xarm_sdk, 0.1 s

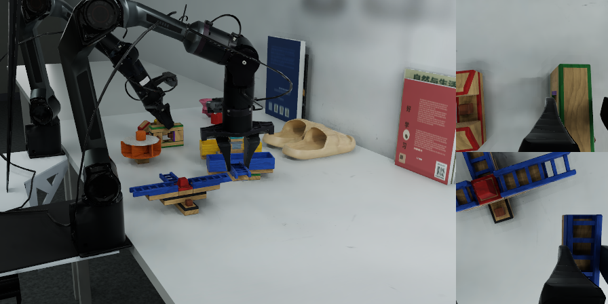R 269 -311 116, 11 16 -98, 95 -30 6, 31. L 318 209 73, 50 -3 -86, -6 -100 -1, 47. Camera -200 -1169 451, 44 84 -30, 89 -46 1
right.set_servo_cartesian([269.1, -310.7, 116.4, 176.7, -10.4, 73.0])
right.set_gripper_position(260)
left.set_servo_cartesian([318.3, 208.9, 73.3, -179.6, -30.2, -3.8])
left.set_gripper_position(400)

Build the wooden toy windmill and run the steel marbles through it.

right.set_servo_cartesian([236.5, -296.3, 120.7, 175.3, -12.8, 81.5])
right.set_gripper_position(0)
left.set_servo_cartesian([318.3, 208.8, 73.3, -179.6, -30.2, -3.8])
left.set_gripper_position(412)
